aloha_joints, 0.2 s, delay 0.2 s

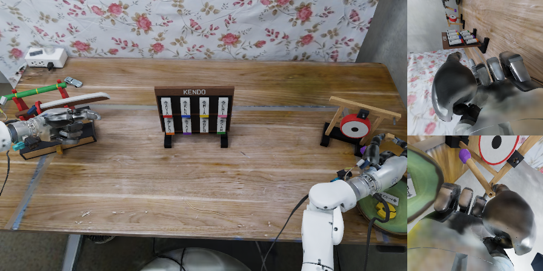R joints -66 5 15 -106 -14 -18 -49, 511 -536 180, 93 -33 14, 31 94 16, 17, tips 32 -145 243, 32 -171 242, 29 -143 144, 51 -138 138, 63 -148 117. L joints 42 59 14 -83 -46 28 -42, 572 268 194, -5 -100 -7, 63 2 -78, 27, tips -44 150 229, -41 187 228, -14 157 133, 6 160 130, 24 168 117. Camera 32 -28 877, 57 0 -82, -1 -100 0
[0.735, 1.032, 0.247, -1.442, -0.799, 0.480, -0.736, 0.29, -0.044, 0.150, 0.229, -0.041, 0.187, 0.228, -0.014, 0.157, 0.133, 0.006, 0.160, 0.130, 0.024, 0.168, 0.117, -1.145, 0.094, 0.267, -1.855, -0.239, -0.315, -0.854, 0.18, 0.032, -0.145, 0.243, 0.032, -0.171, 0.242, 0.029, -0.143, 0.144, 0.051, -0.138, 0.138, 0.063, -0.148, 0.117]

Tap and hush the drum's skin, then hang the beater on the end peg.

[0.735, 1.032, 0.247, -1.442, -0.799, 0.480, -0.736, 0.32, -0.044, 0.151, 0.229, -0.041, 0.186, 0.228, -0.014, 0.157, 0.133, 0.006, 0.160, 0.130, 0.024, 0.168, 0.117, -1.065, 0.044, 0.242, -1.883, -0.346, -0.606, -0.833, 0.00, 0.032, -0.145, 0.243, 0.032, -0.171, 0.242, 0.029, -0.143, 0.144, 0.051, -0.138, 0.138, 0.063, -0.148, 0.117]
